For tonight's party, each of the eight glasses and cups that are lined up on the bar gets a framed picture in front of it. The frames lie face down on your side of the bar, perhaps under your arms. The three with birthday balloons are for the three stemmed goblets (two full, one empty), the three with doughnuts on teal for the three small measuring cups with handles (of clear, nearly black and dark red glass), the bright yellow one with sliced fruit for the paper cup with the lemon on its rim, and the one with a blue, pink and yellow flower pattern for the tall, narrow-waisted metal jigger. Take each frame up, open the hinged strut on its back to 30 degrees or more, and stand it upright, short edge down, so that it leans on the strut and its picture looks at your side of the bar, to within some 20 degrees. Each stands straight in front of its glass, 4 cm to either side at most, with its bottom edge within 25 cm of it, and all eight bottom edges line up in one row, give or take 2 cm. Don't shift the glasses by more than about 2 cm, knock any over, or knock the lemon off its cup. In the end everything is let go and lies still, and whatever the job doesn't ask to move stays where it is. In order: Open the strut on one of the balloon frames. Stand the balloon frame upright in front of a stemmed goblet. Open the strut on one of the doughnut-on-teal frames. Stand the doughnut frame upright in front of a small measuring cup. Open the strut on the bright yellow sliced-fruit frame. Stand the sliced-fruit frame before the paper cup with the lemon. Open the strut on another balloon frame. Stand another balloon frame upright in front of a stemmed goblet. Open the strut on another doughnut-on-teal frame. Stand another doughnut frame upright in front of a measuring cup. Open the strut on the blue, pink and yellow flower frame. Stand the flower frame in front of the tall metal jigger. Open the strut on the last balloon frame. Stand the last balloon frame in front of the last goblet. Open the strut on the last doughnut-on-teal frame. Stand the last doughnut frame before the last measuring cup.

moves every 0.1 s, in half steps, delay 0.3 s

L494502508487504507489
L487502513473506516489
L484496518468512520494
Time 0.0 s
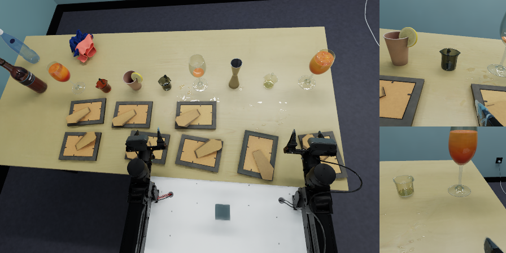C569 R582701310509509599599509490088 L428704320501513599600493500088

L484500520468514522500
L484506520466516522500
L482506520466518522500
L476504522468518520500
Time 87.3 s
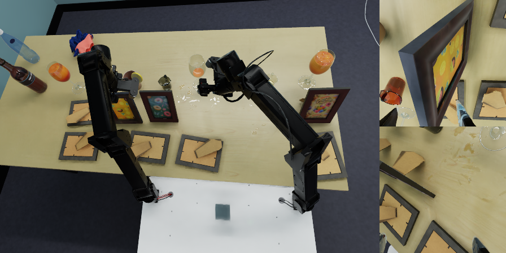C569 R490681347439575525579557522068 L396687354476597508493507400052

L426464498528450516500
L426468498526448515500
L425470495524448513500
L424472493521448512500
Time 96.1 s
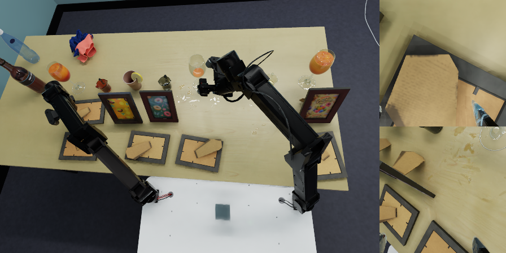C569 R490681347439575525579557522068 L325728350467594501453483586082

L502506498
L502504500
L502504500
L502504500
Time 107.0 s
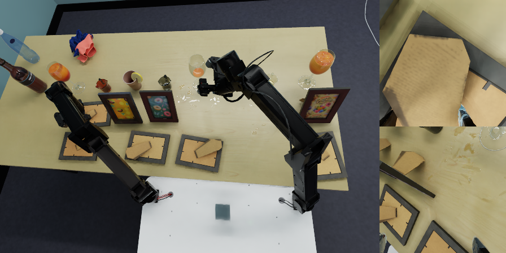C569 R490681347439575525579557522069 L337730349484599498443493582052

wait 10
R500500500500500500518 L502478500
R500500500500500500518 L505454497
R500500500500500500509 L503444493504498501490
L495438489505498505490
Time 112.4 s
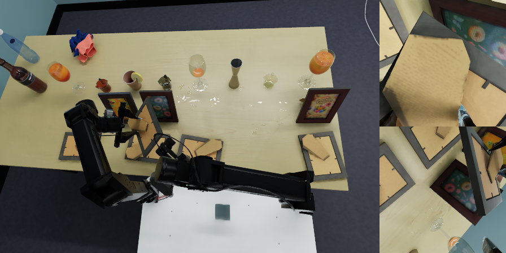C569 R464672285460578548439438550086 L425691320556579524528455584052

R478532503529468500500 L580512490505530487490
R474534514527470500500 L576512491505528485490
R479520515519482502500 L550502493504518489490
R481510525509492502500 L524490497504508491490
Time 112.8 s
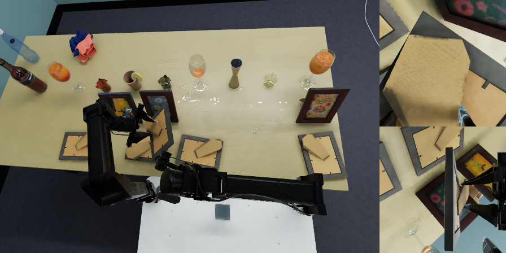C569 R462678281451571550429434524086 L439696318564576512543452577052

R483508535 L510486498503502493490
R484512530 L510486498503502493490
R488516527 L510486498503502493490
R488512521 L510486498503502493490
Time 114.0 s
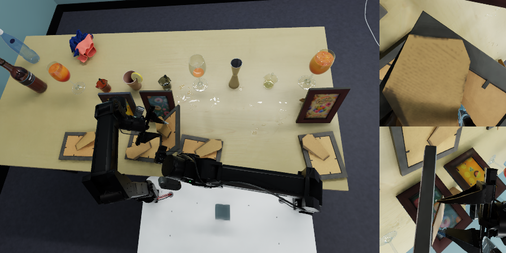C569 R456687291446566551427433510086 L447698317569572506548448571052

R494500501
R496502501
R497502503
R497502503
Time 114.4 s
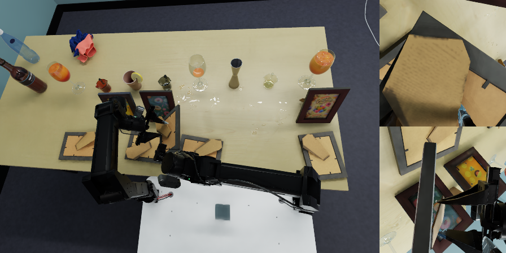C569 R456687293446566551427433510086 L447697317569572506548448571052

hold
hold
hold
hold
R502502502500500500460
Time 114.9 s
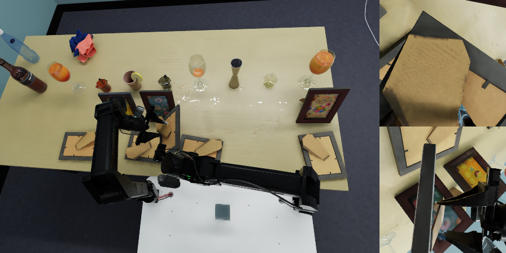C569 R455688293446566551427433510086 L447697317569572506548448571052

R505502503500500500460
R507504503500500500460
R509504502500500500460
R506498501500500502461
R504496501500500502478
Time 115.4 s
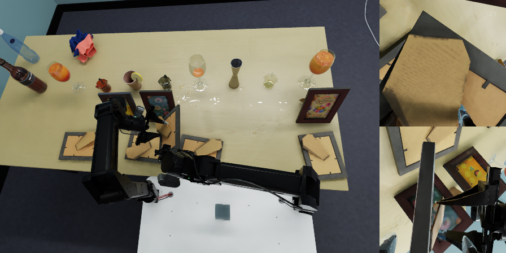C569 R455688294446566551427432510046 L447697317569572506548448571052

R502494500500500502489
R502494500500500502489
R502494500502500502489 L496496499507492511490
R502494500 L492492500513486520490
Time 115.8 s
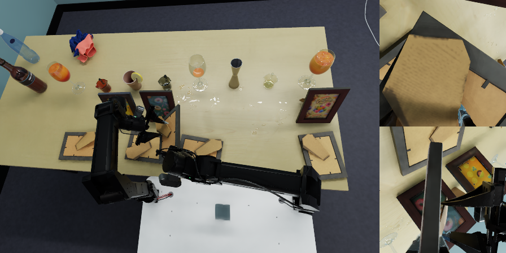C569 R456689294446567551427433510013 L447697317569572506548448570052

R500494500 L487490499516484525490
L488492501518482525490
L488492501518482527490
R501498504 L488492501518482527490
L490492500518484525490
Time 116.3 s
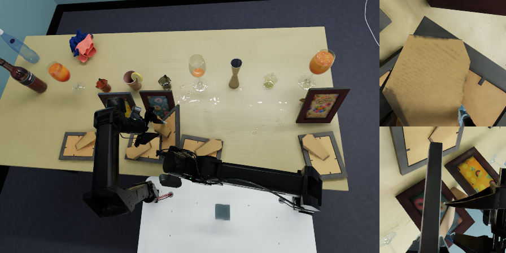C569 R456689294445566551427432509013 L445695317559578518548447570052

L490492500518484525490
L493496504512488518490
R498496502 L493496504512488518490
R498496502 L492492502515488521490
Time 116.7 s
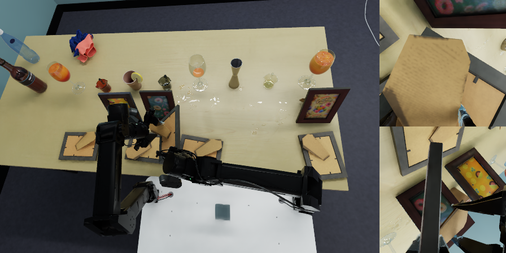C569 R456689293445566551427433509013 L444692316543583534550446568052

R498496502 L490494502512490518490
R498496502 L493500506506494509490
L495504507
L495504507
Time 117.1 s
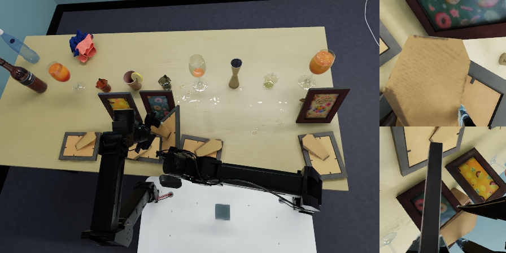C569 R456689293445566551427433509013 L443691315532584543550446568052

L495502507
L495502507
L495502505
L495502505
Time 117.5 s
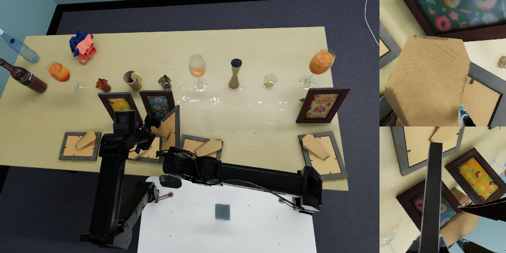C569 R456689293445566551427433509013 L443690315529584545551446567052

L495502503
L495502503
L497502503
L497500503
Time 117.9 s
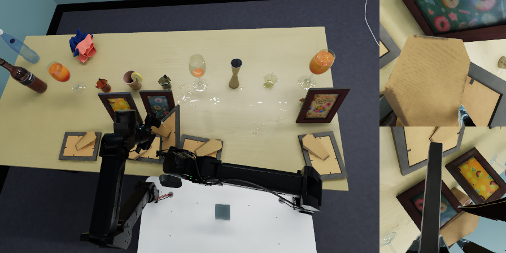C569 R456689294446566551426433509013 L443690315529584546551446567052

L496500501
L496502501
L496502501
L496500501
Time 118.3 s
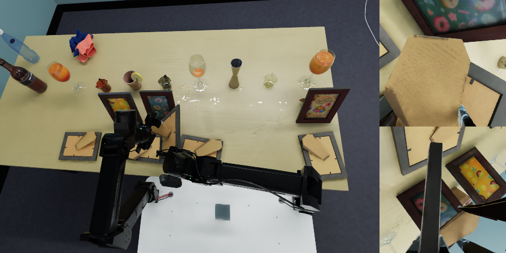C569 R456689294446566552426433509013 L443691316529584546551446567052

hold
L498500500500500502531
L498500500500500502531
L500500500500500500525
R507512496499498494490 L506498499499502496506
R507512496498496492490 L506498499
R507512496499498494490 L505498497
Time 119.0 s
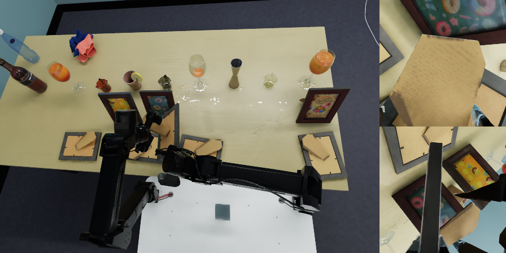C569 R455687295444564552429430510013 L442691316526585546552447567079

R503508495 L503498497
R501504496 L495480487
R499502496 L488460476
L481452470498496498500
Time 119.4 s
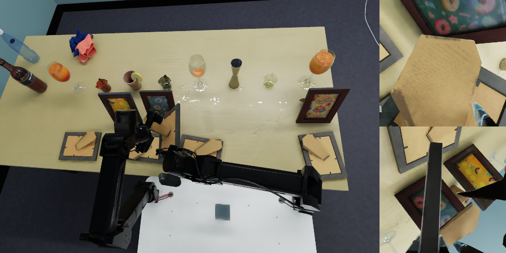C569 R456688295445565552428432510013 L443691316527584546552447567082

L475456465494492499500
R512498508487508505490 L468478468487482499500
R522494517474518510490 L463498474484472500500
R530490524466524514490 L462514478481464498500
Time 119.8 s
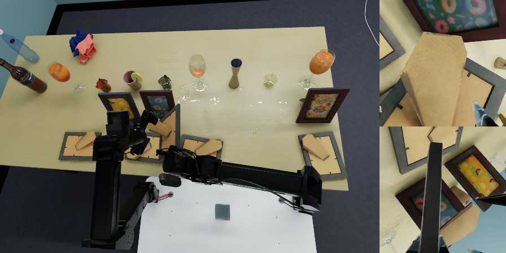C569 R456688294445566552427432510013 L440683312527584547549446568082

R531486528467528516490 L459518483479462499500
R530488522466528514490 L460522487479462499500
R527490519464526514490 L462526488480462501500
R529492518464526514490 L465532490480460501500
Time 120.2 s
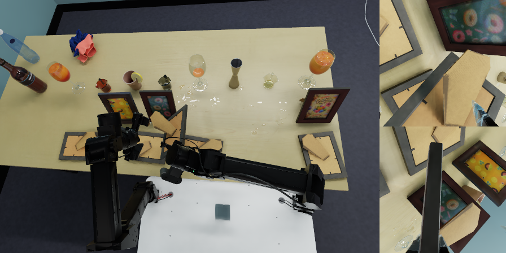C569 R460688297447570547433431527013 L433683308520588543536453581082

R529492520465526516490 L463538492477460499500
R527490520465526516490 L464540494477460499500
R525488519463526517490 L464542494478462501500
R523490519463524517490 L466544493478462501500
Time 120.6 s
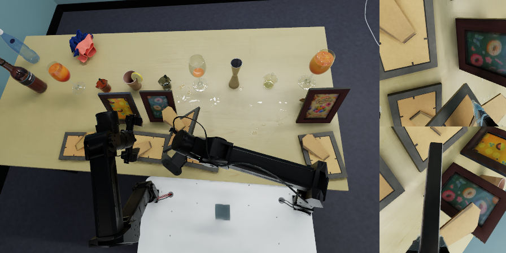C569 R466686302448575541445434552013 L427687306511593535516464592082

R523492519462524515490 L464544496480462503500
R519492522462522515490 L467542497480462503500
R517492523461520517490 L467540497480464503500
R512498526459518518490 L469536497482466502500
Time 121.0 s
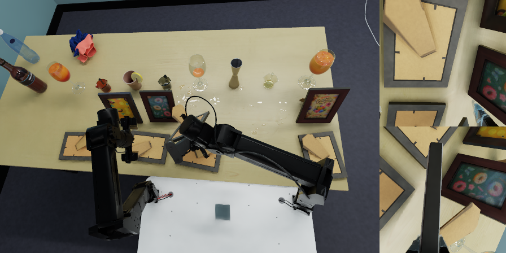C569 R471684306447578533462444573013 L420696306505597523493478597082

R511500528458518516490 L472534496484468502500
R509500529456516516490 L474530496484472502500
R506498527456514516490 L478528495486476501500
R506496527455512517490 L480524494488478503500
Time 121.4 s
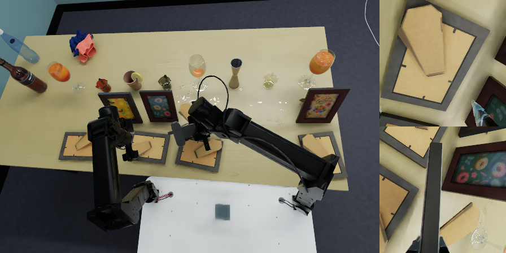C569 R475681313443579523479458588013 L415703306501599511473489596082

R506496525455512517490 L482520494488480503500
R510496524453512517490 L484516493490484502500
R510496524453510517490 L488514492490488502500
R510496526453510517490 L492510492492492502500
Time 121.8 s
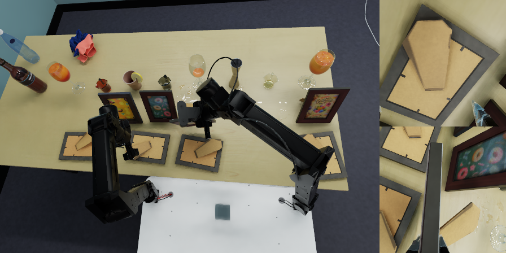C569 R477680321437577511493479598013 L411708306500600504460496591082

R510496526453510517490 L494508493495494503500
R510504533456506516490 L494504493497494503500
R509512539462504515490 L496502493
R505524542474500510490 L496502493
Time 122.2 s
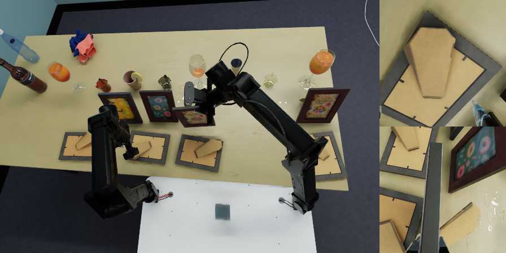C569 R480678329430572500503503600013 L410710306500600500455500589082

R501530539483498506490 L498502492
R496532528489496505490 L499502494
R498532517491494504490 L499502494
R497522505491494506490 L499500496
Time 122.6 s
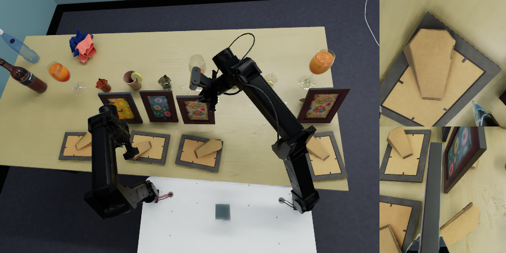C569 R483681339426567494508518598013 L410710306499600500453499588082

R495518497492496508490
R493518495492496508490
R493512497494496508490
R495502495494496510490
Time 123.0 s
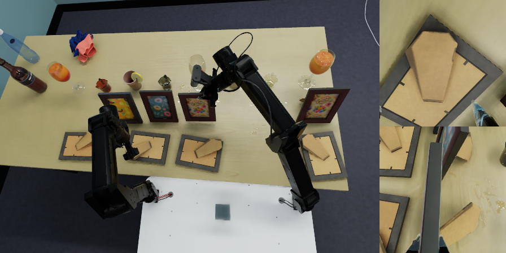C569 R483689345427568492508520598013 L409710305499600499453500588082

R494506493494496508490
R496506491494496508490
R495512489495496505490
R498516490495498503490
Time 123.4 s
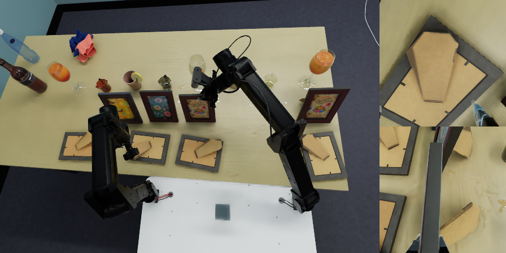C569 R483692346427568492508521598013 L409710305499600499452500588082

R498514490494498501490
R498514492492498500490
R498512492492498500490
R498512490492498500490
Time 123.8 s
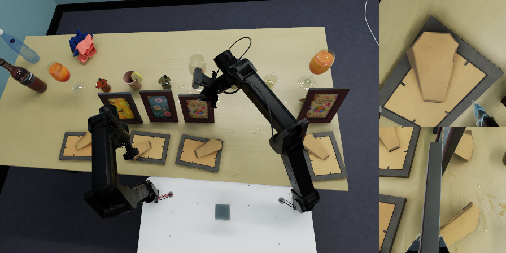C569 R483693346425565492506520598013 L409710305499600499452500588082

R498512490492498500490
R498512492492498500490
R498512492494498499490
R498510490494498499490
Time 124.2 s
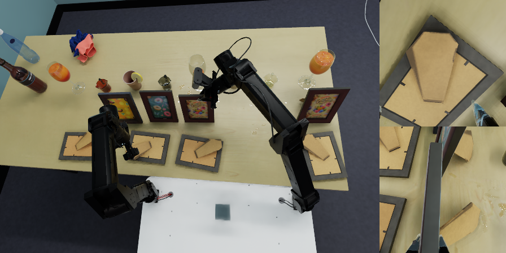C569 R483693346425565492506520598013 L409710305499600499452500588082

R500510492494498499490
R500510492
R501508494
R501508496
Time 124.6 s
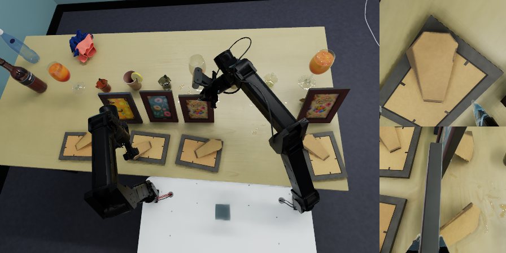C569 R483693346424565491506521598013 L409710305499600499452500588082

R503508495
R503508497
R503508497
R503508497
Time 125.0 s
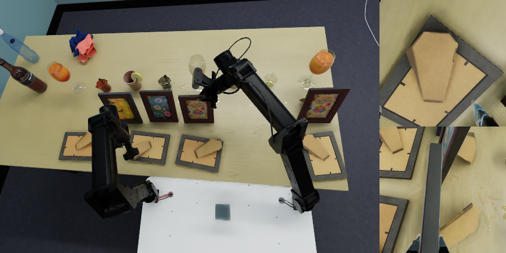C569 R482693346424564490505522598013 L409710305499600499452500588082

R502506498
R502506498
R502506498
R502506498
R502506498
R502506498
R502506498
R502506498
R502502498500502498540 L502528500
R502498498500502498540 L504554499498500502500
R499474515507502503530 L504564501
R500440535517502512510 L501560506501498504500
R500428535520500518500 L501552506
R500428529520500518500 L499542504
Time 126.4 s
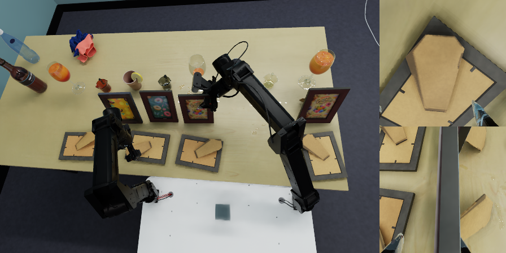C569 R483697343427567486506527596046 L410717304498600497452502588082

R499432523519498518500 L499534504
R496446517516498517500 L499520504
R498452517516500515500 L500514502
R498448519516500515500 L500512500
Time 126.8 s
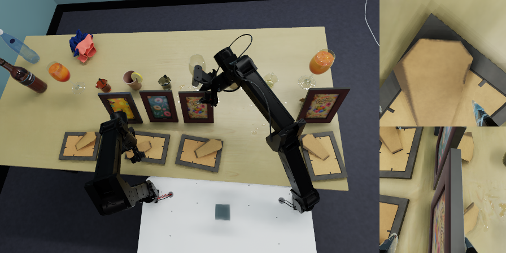C569 R483690347425565490506522597051 L410726304497600497452501588082

R498440519518500516500 L500512498
R500442516518500516500 L500510500
R500450516516500515500 L500510500
R500442518518500516500 L500512500500498500500
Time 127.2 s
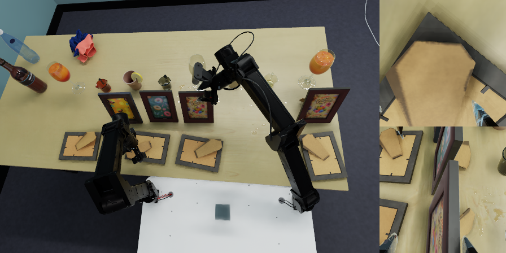C569 R483687348423563491505520598052 L410729305497600497452501588082

R500438518518500516500 L500512500
R500448516518500514500 L502508498
R499458515515500511500 L502504500
R499464515512500509500
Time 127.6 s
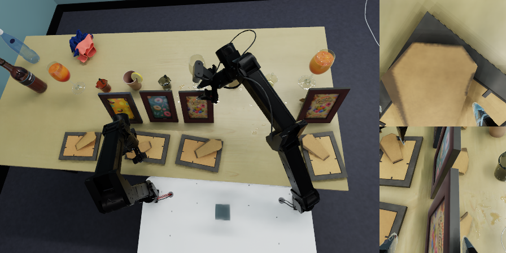C569 R483684348421561493505518598052 L410730305497600497451501587082

R501462514512500509500
R501470512512500509500
R501470512512500509500
R501466512512500509500
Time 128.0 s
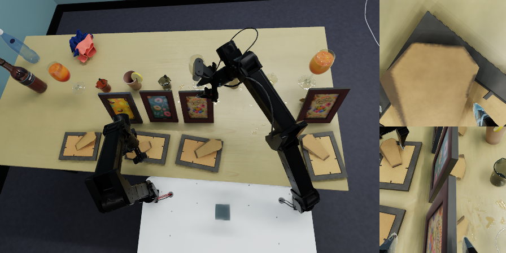C569 R482682349420560494504516599052 L410731305497600497451501587082

R501474506508500506500
R500488502
R500494500
hold
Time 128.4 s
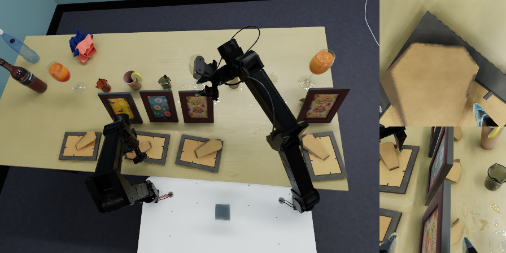C569 R483679350418558496504513599052 L410731305497600498451500587082

hold
hold
hold
hold
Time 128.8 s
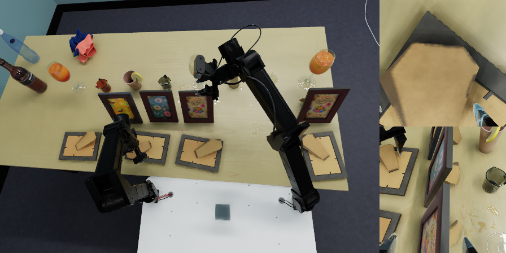C569 R483678350418557497504511599052 L410731305497600498451500587082

hold
L500504500500500500460
L500506500500500500460
L503506493498500498460
L501506496498500498460
L501506496498500498460
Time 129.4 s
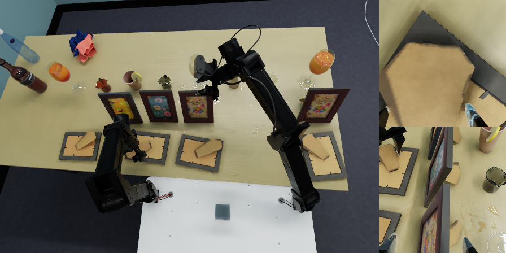C569 R483678350418557497504511599052 L410731305496600499451499587062

L503506495498500498460
L503506495
L501506496
L501506496
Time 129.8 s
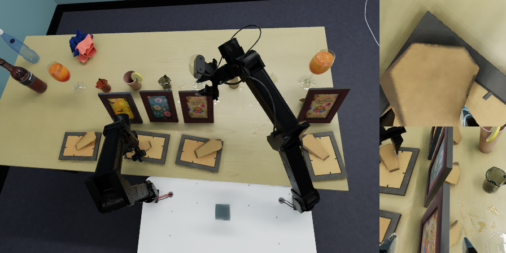C569 R483678350418557497504511599052 L410731305496600499451499587057

L503504495
L503506495
L501506496
L501506496
L503506495
L503506495
L503506495
L501506496
R494490475509492496535 L501480496
R488480449519486492535 L503456495
R482472432524482490520 L510446498498504498490
R482472432526482490500 L513448503502506498490
R486478440528484487500 L530452505501510494490
R489482441527484486500 L545452506502514491490
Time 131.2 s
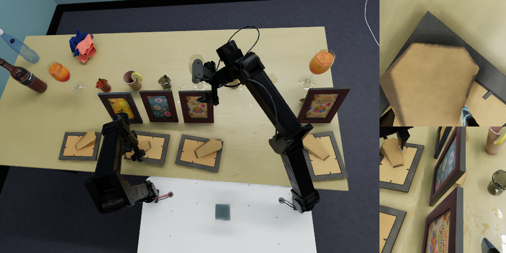C569 R481675343420560495498506600084 L410727305496600497451501587057

R490482437526484486500 L559454509505520487490
R493484434524484486500 L564456510507522484490
R493484434526484488500 L568462511508524480490
R494486436526484488500 L570466511509524475490
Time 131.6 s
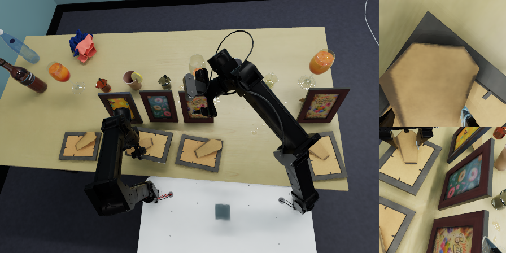C569 R478669330424565496486489598086 L416719306499600498458502591057

R492484438526484488500 L572470508508526473490
R492486438526484488500 L572470508510526471490
R496488435528484487500 L571472506512526471490
R496490435528484487500 L570472502511526469490
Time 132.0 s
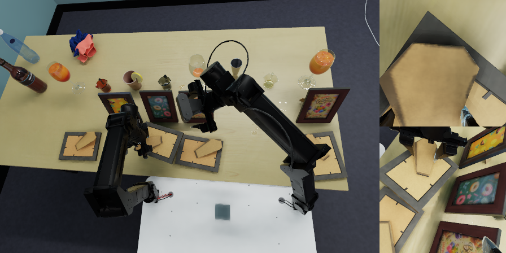C569 R476664316428570498474475593086 L429714308511599500472503596057

R497490435530484489500 L568472501511526469490
R500494436532484489500 L566470501513524468490
R507500441534482488500 L564470502513524466490
R511506448536480488500 L564472500513522466490
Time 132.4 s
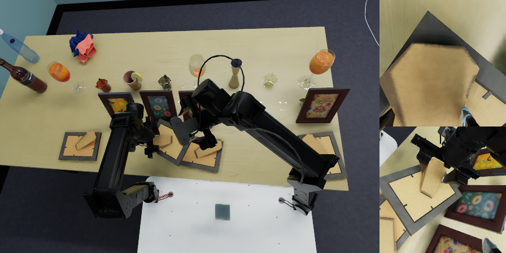C569 R474661302432573502461462584086 L441711308528596502488502599057

R517516459538478485500 L563474498511522467490
R521520465538478485500 L561472496511522467490
R526526471538478487500 L559470497511520467490
R527528475538476487500 L559470497511520467490
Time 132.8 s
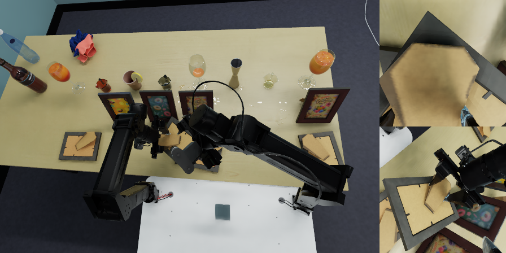C569 R476660289437577508447449568086 L451708307544590502502497600057

R527532482538476487500 L557470497511520467490
R527534484538476487500 L555468498511518467490
R528536487538476487500 L555470498511518467490
R526536488538476487500 L552468496511518467490
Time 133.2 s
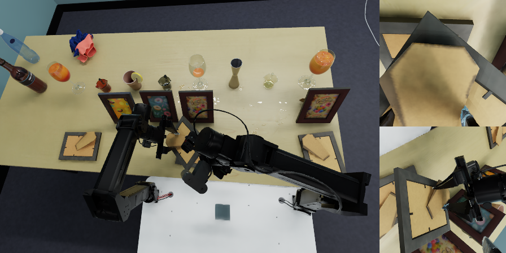C569 R482665281441580515433442546086 L460706306558581499513491599057

R520544497538476487500 L551468497511518467490
R513550505536478488500 L550468495509516469490
R495544524525488492500 L536472498507510476490
R482532531514496499500 L520474499504506483490
